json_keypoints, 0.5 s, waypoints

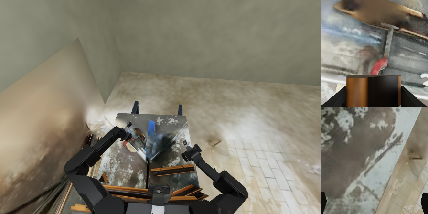R 449 -232 79, 59 0 -81, 48 -80 35, 99. L 545 275 108, 35 -23 -91, -52 -85 2, 55. Camera -65 0 1085, 70 1 -71, 4 -100 2
{"right": {"points": [378.7, -232.6, 176.1, 420.6, -184.5, 58.2, 477.9, -280.5, 99.9]}, "left": {"points": [502.8, 302.9, 216.7, 525.4, 243.2, 108.5, 564.5, 306.7, 107.3]}}

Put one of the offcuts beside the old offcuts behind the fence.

{"right": {"points": [378.7, -232.5, 176.1, 420.6, -184.6, 58.2, 478.0, -280.4, 99.9]}, "left": {"points": [632.6, 327.3, 187.8, 684.9, 298.3, 80.0, 685.5, 354.8, 79.9]}}
